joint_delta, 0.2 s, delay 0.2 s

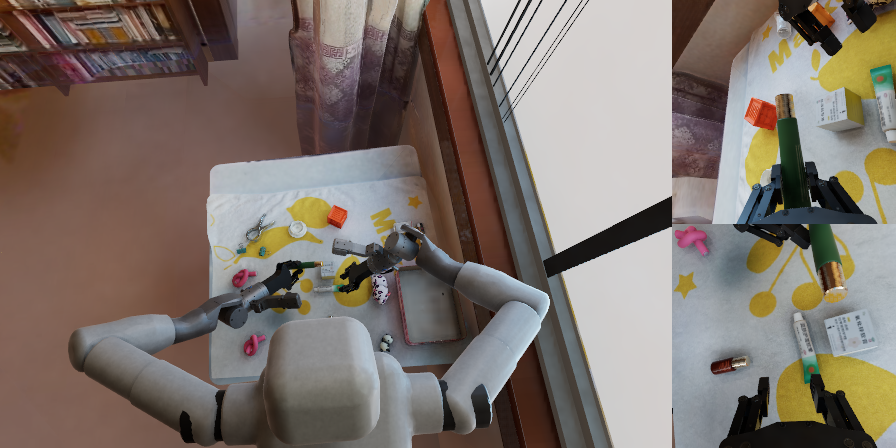R joints 60 47 -89 -94 49 35 42, 332 -43 105, -16 62 -77, 94 -14 -31, 39. L joints -71 62 127 -112 -10 0 23, 383 95 120, 59 -68 -43, -67 -13 -73, 23. Camera 42 -12 1282, 38 -1 -92, -4 -100 0

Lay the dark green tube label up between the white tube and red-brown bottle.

R512472542539624617528501 L569500522533701490640477
